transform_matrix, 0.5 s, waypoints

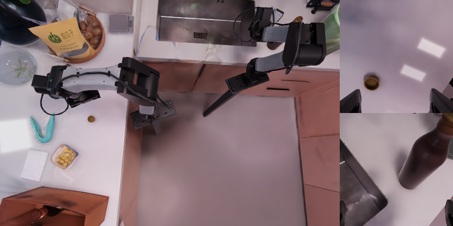R 205 -441 201, 26 -77 -58, -88 -44 19, 98. L 136 482 273, 12 1 -99, 2 -100 -1, 68. Camera -173 271 1036, 17 -11 -98, -35 -93 4
right matrix: 0.400 -0.880 0.258 0.205 -0.459 -0.436 -0.774 -0.441 0.793 0.191 -0.578 0.201; gripper: 0.098
left matrix: 0.992 0.024 0.121 0.136 0.022 -1.000 0.011 0.482 0.121 -0.008 -0.993 0.273; gripper: 0.068

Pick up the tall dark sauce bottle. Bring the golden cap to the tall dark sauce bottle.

right matrix: 0.020 -1.000 -0.003 0.191 -0.354 -0.004 -0.935 -0.504 0.935 0.020 -0.354 0.141
left matrix: 1.000 -0.002 -0.007 0.087 -0.002 -1.000 -0.004 0.542 -0.007 0.004 -1.000 0.205; gripper: 0.062
